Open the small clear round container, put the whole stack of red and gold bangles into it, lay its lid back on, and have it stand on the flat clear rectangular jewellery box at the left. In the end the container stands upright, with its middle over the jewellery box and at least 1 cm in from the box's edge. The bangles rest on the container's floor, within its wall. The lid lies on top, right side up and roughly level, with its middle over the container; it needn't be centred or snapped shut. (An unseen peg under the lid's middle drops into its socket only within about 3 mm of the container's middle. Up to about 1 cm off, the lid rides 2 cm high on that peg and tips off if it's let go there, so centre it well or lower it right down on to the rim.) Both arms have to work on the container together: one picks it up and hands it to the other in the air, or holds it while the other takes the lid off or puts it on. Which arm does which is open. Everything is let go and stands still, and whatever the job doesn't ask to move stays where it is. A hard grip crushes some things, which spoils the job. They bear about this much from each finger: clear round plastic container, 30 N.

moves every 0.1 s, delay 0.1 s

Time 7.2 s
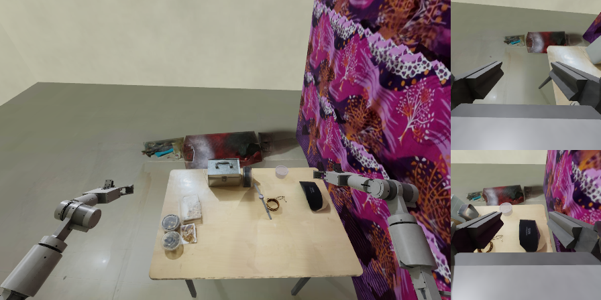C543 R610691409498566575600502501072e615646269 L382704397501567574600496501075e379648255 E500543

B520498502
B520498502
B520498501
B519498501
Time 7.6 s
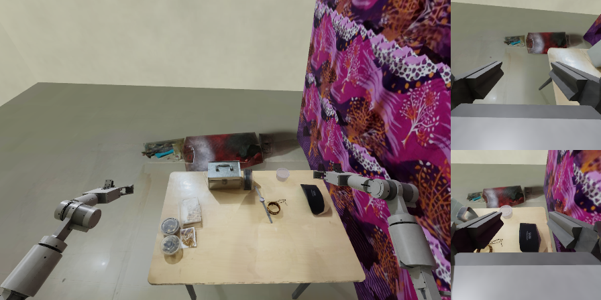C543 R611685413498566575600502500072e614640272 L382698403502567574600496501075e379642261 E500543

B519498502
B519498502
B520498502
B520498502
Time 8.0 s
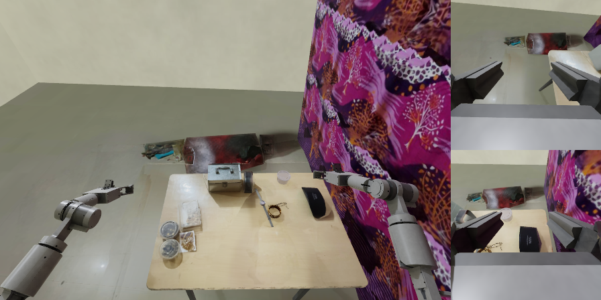C543 R610690418498566575600502501072e614646277 L381704405501567574600496502075e379648263 E500543

B520498502
B520498502
B520498502
B520498501
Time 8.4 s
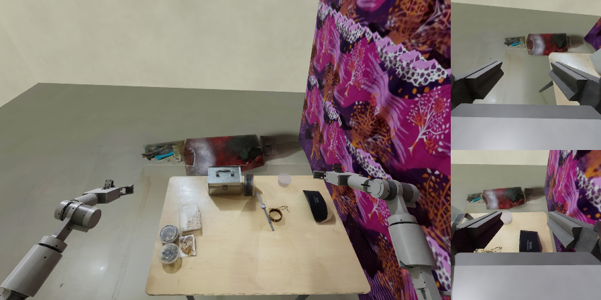C543 R612686413499566575600502500072e615641272 L383699403502567574600496500075e380643261 E500543

B520498501
B519498502
B519498502
B519498502
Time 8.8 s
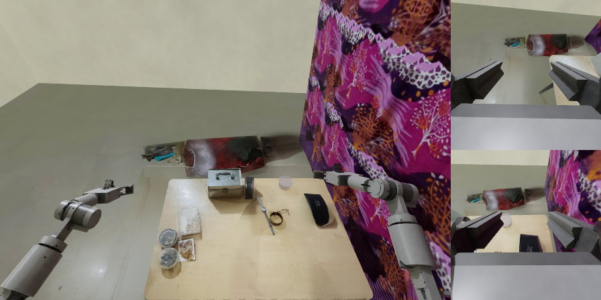C543 R611686414499566575600502500072e614641273 L383699404502567574600496500075e379643263 E500543

B520498502
B520498502
B520498502
B520498501
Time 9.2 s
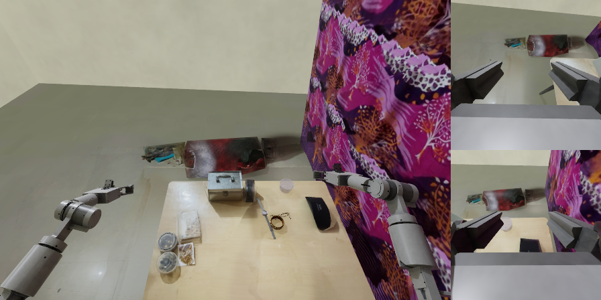C543 R611688413499566575600502500072e614643273 L383701404502567574600496500075e379645262 E500543

B520498501
B520498502
B520499502
B520499502
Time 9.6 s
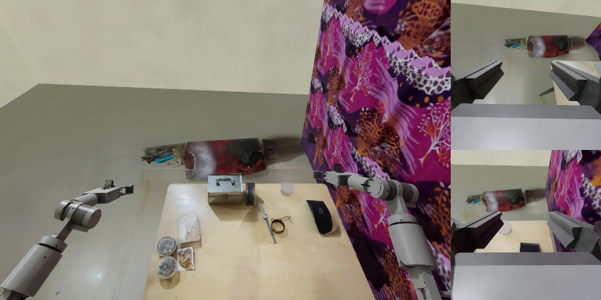C543 R611687413498566575600502501072e615643272 L383700401502567574600496501075e380644260 E500543

B514499501
B510499501
B505500501
hold
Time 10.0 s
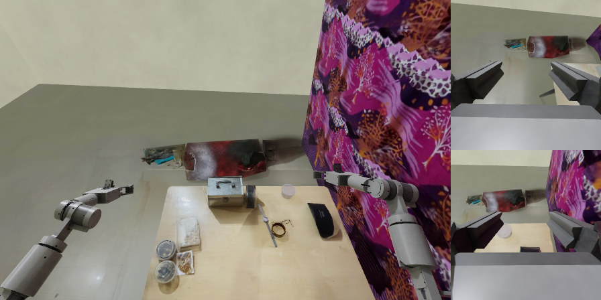C544 R612685410498566575600502501072e617641269 L384699398501567574600496501075e382643256 E500543

hold
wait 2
R500508500e500507500 L500507500e500507500
R500514500e500514500 L500514500e500514500
R500518499e500518500 L500518500e500518500
